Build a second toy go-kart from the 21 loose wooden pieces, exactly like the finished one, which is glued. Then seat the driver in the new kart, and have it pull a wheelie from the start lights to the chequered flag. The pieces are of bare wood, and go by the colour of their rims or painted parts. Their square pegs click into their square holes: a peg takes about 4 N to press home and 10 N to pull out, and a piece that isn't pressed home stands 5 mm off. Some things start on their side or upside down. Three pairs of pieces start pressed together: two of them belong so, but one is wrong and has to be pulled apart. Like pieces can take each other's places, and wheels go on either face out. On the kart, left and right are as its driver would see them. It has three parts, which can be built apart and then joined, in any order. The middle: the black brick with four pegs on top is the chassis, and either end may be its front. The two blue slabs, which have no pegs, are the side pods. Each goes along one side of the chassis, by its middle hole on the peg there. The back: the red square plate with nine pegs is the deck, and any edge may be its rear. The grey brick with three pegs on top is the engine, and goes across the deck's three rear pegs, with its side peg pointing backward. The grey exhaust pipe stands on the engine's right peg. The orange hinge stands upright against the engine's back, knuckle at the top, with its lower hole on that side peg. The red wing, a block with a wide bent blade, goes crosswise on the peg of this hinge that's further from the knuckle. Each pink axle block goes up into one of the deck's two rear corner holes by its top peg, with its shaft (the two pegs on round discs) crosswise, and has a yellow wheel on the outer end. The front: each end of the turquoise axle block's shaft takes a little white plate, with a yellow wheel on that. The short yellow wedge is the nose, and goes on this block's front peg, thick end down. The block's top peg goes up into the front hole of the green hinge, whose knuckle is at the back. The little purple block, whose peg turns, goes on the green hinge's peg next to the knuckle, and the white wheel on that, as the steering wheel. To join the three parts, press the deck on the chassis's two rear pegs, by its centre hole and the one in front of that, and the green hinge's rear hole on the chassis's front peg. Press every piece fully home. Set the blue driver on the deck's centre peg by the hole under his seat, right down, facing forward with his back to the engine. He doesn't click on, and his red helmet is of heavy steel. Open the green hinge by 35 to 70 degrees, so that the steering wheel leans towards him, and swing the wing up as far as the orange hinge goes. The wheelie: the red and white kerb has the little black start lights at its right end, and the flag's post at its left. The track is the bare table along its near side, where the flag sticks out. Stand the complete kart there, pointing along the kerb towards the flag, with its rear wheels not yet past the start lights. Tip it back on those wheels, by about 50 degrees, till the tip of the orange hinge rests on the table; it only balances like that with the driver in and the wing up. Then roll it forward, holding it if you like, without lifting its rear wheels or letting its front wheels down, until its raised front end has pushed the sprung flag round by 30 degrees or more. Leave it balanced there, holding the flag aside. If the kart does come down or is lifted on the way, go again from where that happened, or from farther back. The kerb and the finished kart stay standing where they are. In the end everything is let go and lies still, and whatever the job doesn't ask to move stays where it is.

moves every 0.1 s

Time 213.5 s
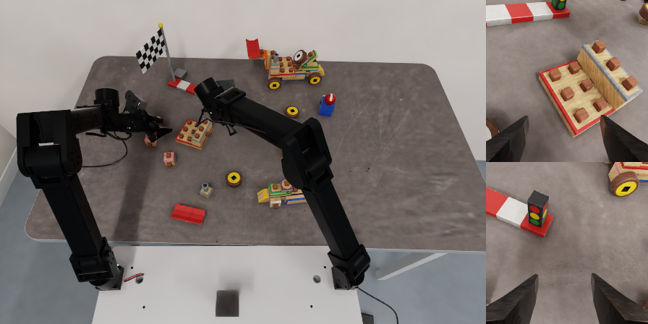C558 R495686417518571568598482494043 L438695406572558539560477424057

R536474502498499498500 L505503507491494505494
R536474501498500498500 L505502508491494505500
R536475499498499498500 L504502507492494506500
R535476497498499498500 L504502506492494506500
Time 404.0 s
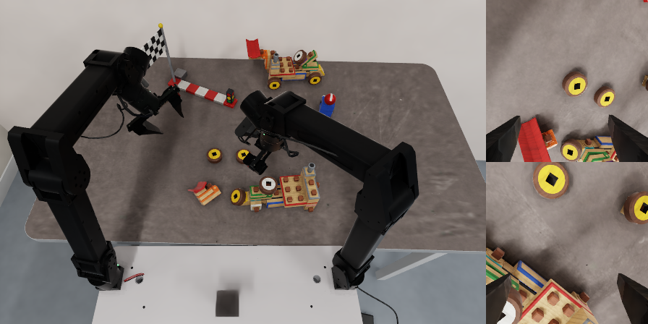C558 R519678367504597526560477577087 L451670386539591511578461549071

R508496487494486498500 L525513506488491497500
R509498485493484498500 L528514508487490498500
R508498486494486498500 L526514505489491498500
R508500486494486498500 L525516503488490498500
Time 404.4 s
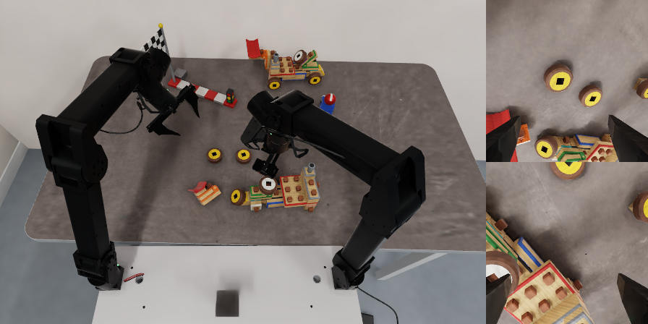C558 R523677364504598521545480587087 L461674389542591504570465562071

R508502485493484499500 L528517505487489499500
R507502486494486499500 L526518503488491499500
R506503486494486500500 L527519499487491500500
R507505484493484500500 L528519499487490500500
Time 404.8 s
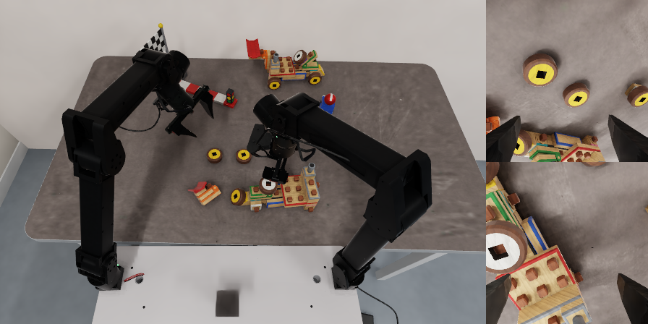C558 R527679360504599515528484595087 L472680391544590497562472573071

R506504485493486500500 L525520498487491501500
R505504485493486500500 L526521496487491501500
R506505485493485501500 L528523495487491501500
R506505485493485501500 L525524495487491502500
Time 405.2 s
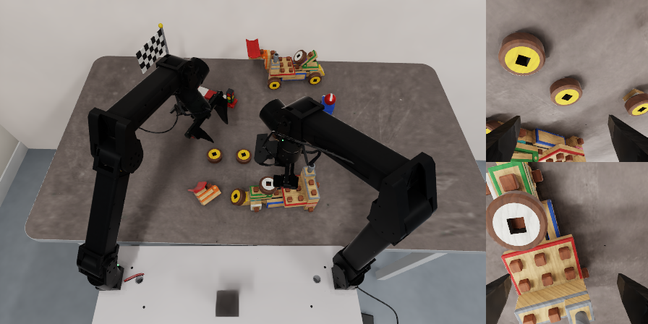C558 R530681356505599509511490599087 L483687391545588489554483583071

R505505485494486502500 L524523493487492502500
R504506486494487502500 L520521492489492503500
R502505488495489503500 L516519492490493503500
R501503490496491503500 L513516494492494503500
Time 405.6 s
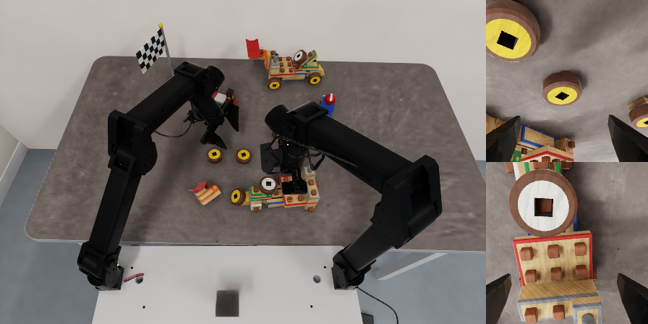C558 R533684352504600505496496600087 L492693389546587483547493588071

R499501492497494503500 L508513495494496502500
R498504494497496502500 L505513495495498502500
R498506494497497502500 L505513496496498502500
R498506494497498503500 L504513495496499502500
